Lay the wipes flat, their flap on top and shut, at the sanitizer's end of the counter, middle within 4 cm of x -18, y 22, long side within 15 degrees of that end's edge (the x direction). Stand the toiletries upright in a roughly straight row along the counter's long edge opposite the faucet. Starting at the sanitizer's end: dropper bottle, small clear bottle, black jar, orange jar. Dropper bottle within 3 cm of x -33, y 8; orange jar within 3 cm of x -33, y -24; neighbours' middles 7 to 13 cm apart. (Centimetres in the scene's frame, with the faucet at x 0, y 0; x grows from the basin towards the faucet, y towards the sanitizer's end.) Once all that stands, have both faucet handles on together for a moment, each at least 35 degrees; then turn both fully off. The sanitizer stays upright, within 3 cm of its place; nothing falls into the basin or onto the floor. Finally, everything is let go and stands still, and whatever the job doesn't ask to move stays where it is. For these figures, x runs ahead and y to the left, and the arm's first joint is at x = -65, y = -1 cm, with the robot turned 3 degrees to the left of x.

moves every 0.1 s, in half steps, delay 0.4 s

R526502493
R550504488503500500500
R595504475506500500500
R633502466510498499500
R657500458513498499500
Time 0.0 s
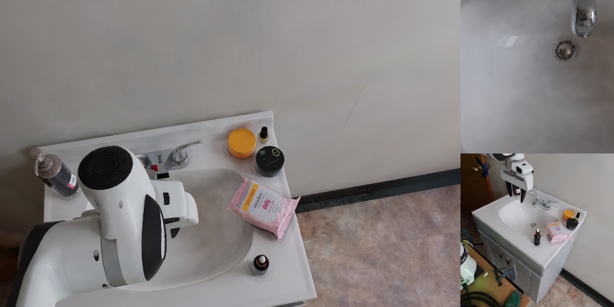C563 R459699302498600500599502517085e482584197

R665498452516498500500
R665498449517498498476
R662498449517496498476
R655500449516496497488
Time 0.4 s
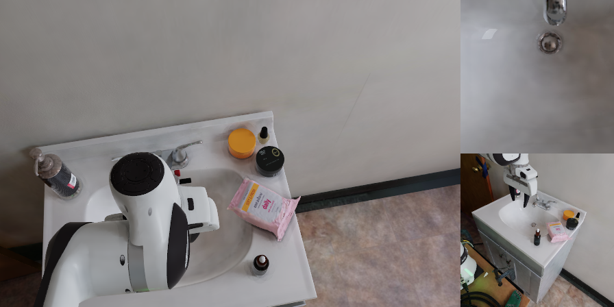C563 R471701300497600500599503516085e483584194

R651500453514496498500
R623500461513496497500
R600500468511496498500
R559498480509496498500
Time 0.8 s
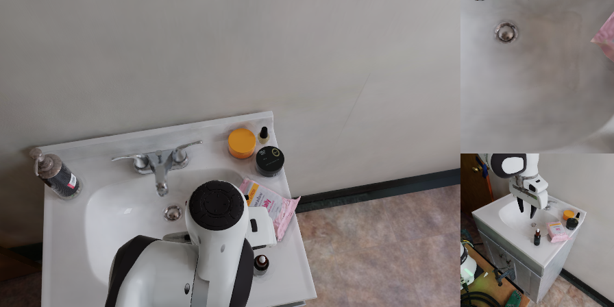C563 R500702293497600506599502515062e484585185

R530496489506496498500
R512494495505496496500
R506494498505496496500
R506494498505496496500
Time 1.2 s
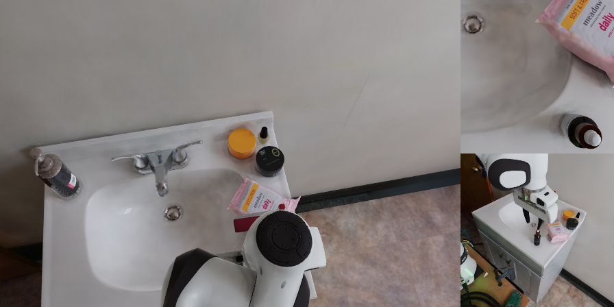C563 R515703288497599510599502515062e485586182

R506494498505496496500
R505496496
R505496496
R505498496
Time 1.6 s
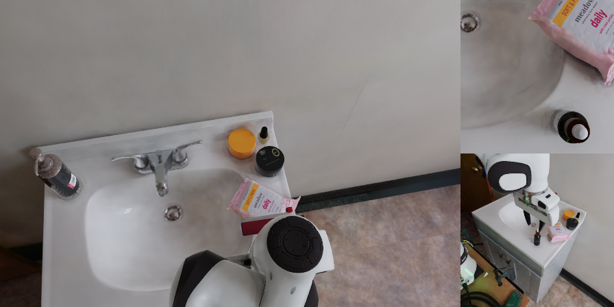C563 R517703288497599510599501515062e485586181

R503498497
hold
hold
hold
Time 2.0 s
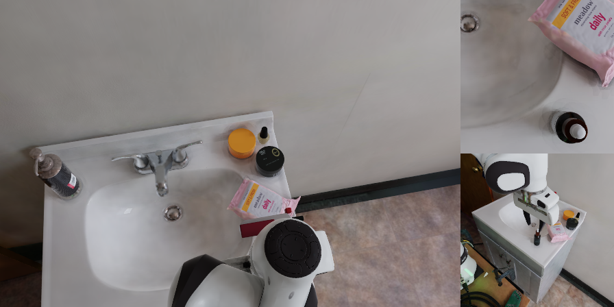C563 R517703287498599512599500517062e484587180

hold
R501524513
R498544523
R495570531
R492586536
R492592533
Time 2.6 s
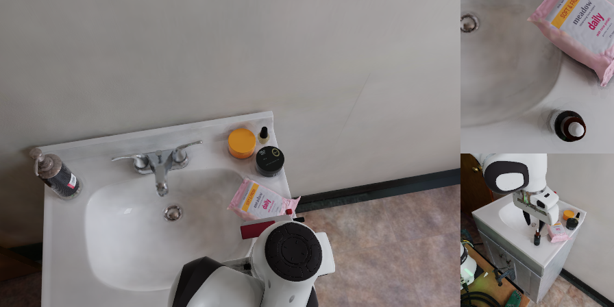C563 R518702287498599513599499517062e484587181

R491592529495502504500
R493584525497502505500
R494576521497502505500
R495566518
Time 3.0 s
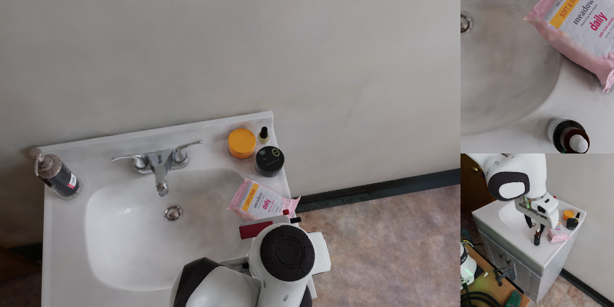C563 R518711290500599514598497518062e486585189

R495558518
R495540515
R495526515
R498512515
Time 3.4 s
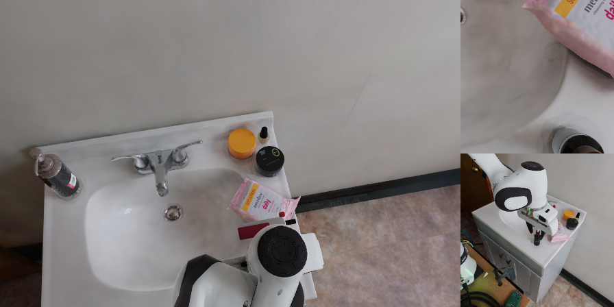C563 R517721292499599513598498517062e490583200

R498506515
R498504515
R496504514
R496506511
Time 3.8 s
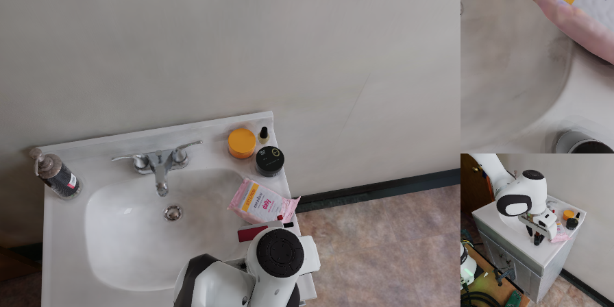C563 R517727292499599512598499517062e491584207

R498506507
R498504504498500501460
R501502502498500501460
R500500500500500500460
